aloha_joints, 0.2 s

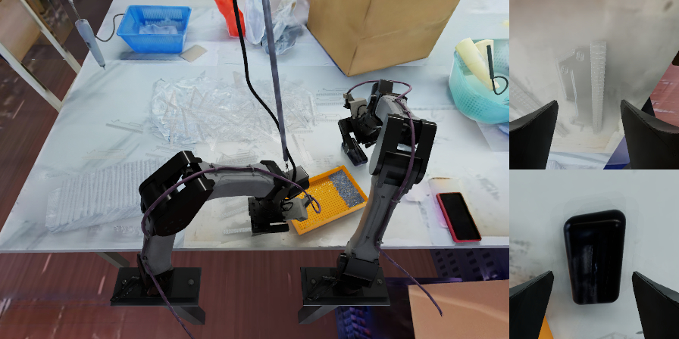R joints -15 123 96 -46 -11 -32, 437 -354 41, 31 11 -94, 32 -95 0, 78. L joints -60 110 72 -53 0 23, 165 -7 23, 0 2 -100, -99 -11 0, 62. Camera -173 -2 838, 54 0 -84, 0 -100 0
[-1.048, 1.928, 1.264, -0.925, -0.007, 0.410, 0.71, -0.258, 2.153, 1.671, -0.807, -0.183, -0.557, 0.89]

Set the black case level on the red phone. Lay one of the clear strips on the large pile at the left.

[-1.044, 1.947, 1.250, -0.897, -0.007, 0.412, 0.72, -0.258, 2.170, 1.659, -0.787, -0.183, -0.559, 0.89]
